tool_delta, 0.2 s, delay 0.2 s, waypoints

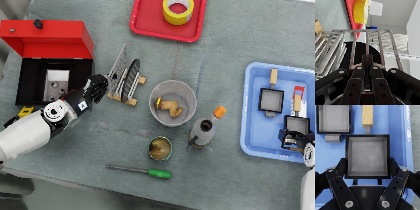R 435 994 231, 8 84 53, 99 0 -15, 76. L -139 925 390, 71 16 69, 7 -98 16, 5. Camera 1052, 0 95 31, 100 0 0

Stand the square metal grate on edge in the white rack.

R500500500500500500459 L499488502500498499495
